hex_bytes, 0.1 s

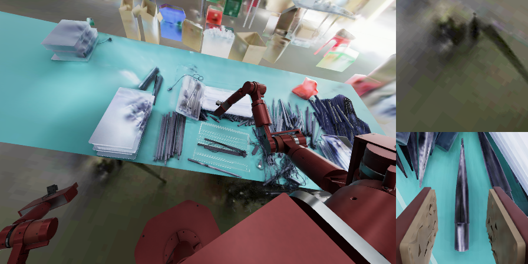R 217 662 577, -27 94 22, 62 0 78, 24. L -534 768 105, -26 79 55, 89 -2 45, 74. Base. Head -28 60. Camera 742, 11 84 53, 99 -13 0

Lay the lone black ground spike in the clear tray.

7CB80883C800800800AFA800800800800800800001800800800800800
